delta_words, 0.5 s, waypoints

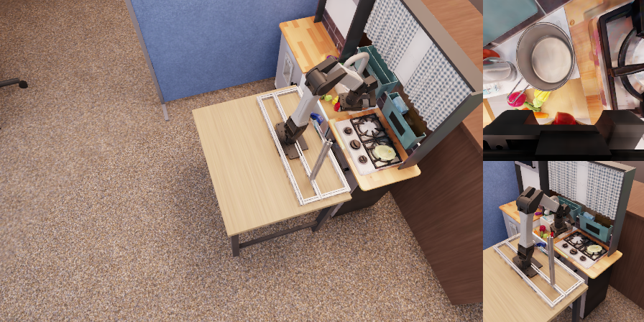R 479 1300 977, 12 95 28, 1 28 -96, 37. Camera 1454, 0 89 46, 100 0 0

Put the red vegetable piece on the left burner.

R right 80 up 65 near 78 tipnear 1 cw 37 tipright 2 close 11
